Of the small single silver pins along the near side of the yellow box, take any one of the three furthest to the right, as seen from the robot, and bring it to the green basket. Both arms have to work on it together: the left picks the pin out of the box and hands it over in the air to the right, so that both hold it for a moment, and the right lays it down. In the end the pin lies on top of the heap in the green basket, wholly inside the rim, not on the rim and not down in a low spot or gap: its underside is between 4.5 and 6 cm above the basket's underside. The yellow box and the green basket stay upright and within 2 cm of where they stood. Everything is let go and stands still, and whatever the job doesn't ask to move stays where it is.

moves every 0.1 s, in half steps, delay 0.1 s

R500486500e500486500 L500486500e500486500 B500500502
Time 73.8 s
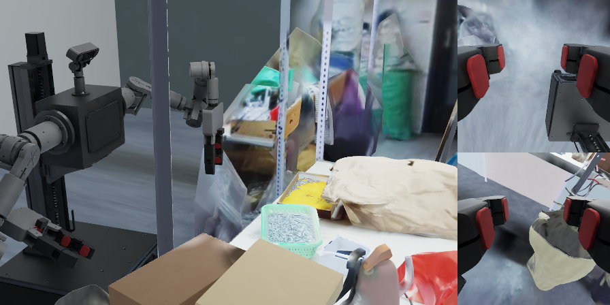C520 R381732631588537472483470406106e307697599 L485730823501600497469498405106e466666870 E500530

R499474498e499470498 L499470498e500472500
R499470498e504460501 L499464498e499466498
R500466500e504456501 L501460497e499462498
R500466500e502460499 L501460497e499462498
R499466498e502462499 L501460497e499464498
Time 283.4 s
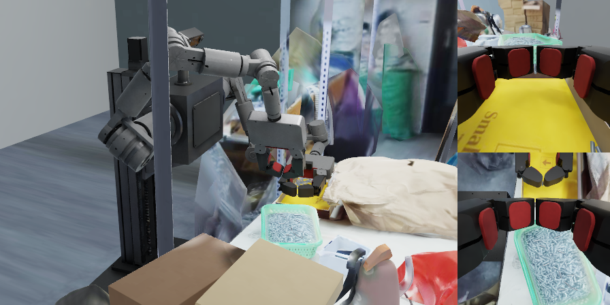C520 R549681677518587545593500463001e464566616 L564708696466513407407506535001e537701819 E500530

L511508496
L513510495
L510508494
L509508495
L509508496
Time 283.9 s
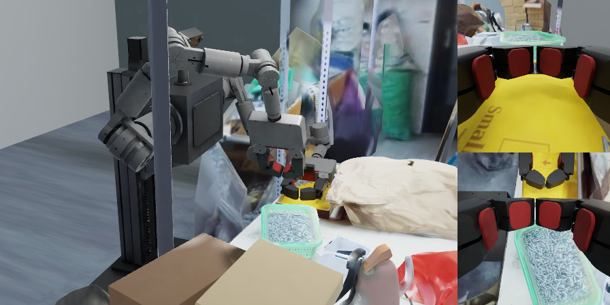C520 R549681677518587545593500463001e464566616 L566710694466513407407505535001e539700818 E500530

L507508497
L506506498
L506504498
L506504498
L504504499
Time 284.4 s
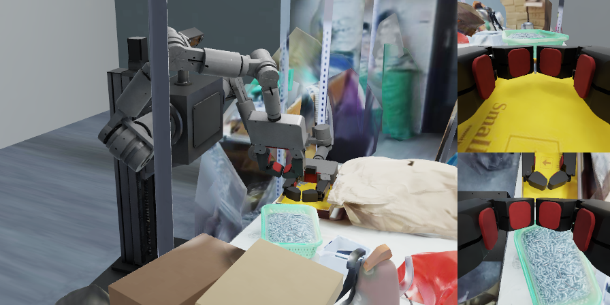C520 R549681677518587545593500463001e464566616 L568711694466513407407505535001e540699817 E500530

L504504499
L504504499
L506502498
L504502499
L504504499
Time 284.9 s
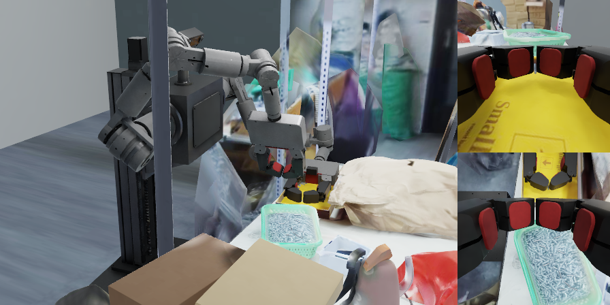C520 R549681677518587545593500463001e464566616 L569712694466513407407505535001e541698816 E500530

L504504499
L503504497
L504504499
L504504499
L504502499
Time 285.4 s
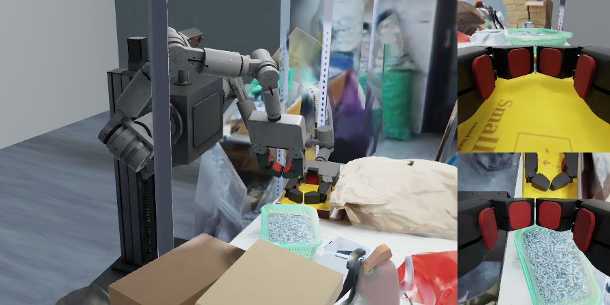C520 R549681677518587545593500463001e464566616 L570713693466513407407505535001e542698816 E500530

L504502499
L504504499
hold
hold
hold
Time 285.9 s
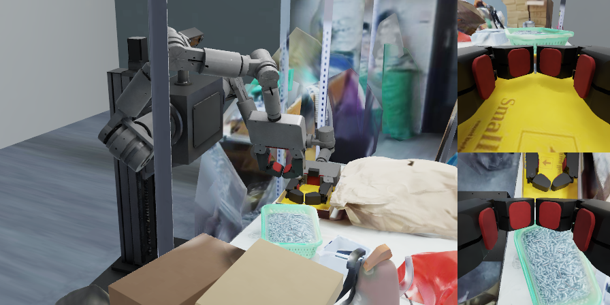C520 R549681677518587545593500463001e464566616 L570714693466513407407505535001e543697815 E500530

hold
L502502499
L502504499
L502504499
L504504499
L504504499
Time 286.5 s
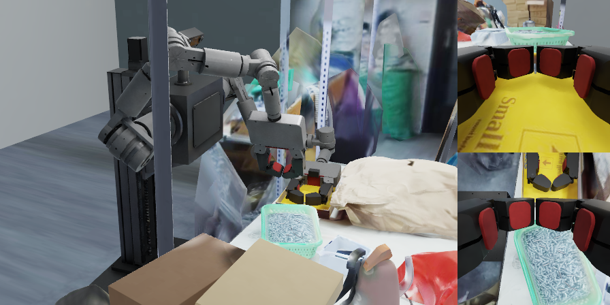C520 R549681677518587545593500463001e464566616 L571714693466513407407505535001e543697815 E500530

hold
L503504501
L503506501
L502504499
L500504500
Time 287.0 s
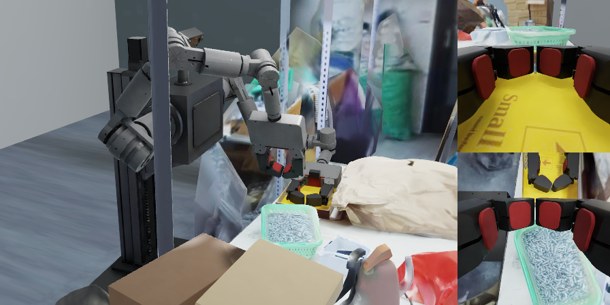C520 R549681677518587545593500463001e464566616 L571715693466513407407505535001e544697815 E500530

L500504500
L500504500
L500502500500500500540
L500500500500500500540
L500502500500500500540
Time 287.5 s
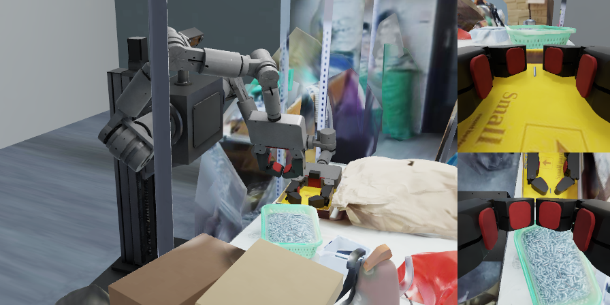C520 R549681677518587545593500464001e464566616 L571716693466513407407505535047e544697815 E500530

L502500499500500500540
L500500500500500500540
L500500500500500500535
L500500500500500500533
L500500500500500500514
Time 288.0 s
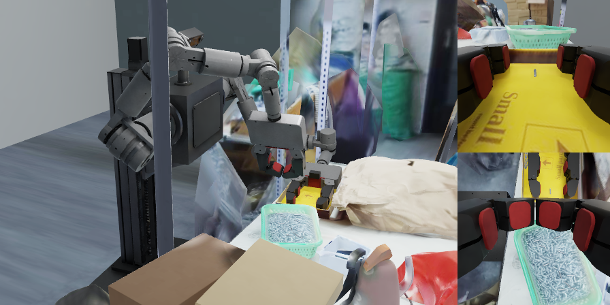C520 R549681677518587545593500464001e464566616 L571716693466513407407505535106e544697815 E500530

hold
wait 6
L501496504
L502490506502500499500
L501492508
L502498510
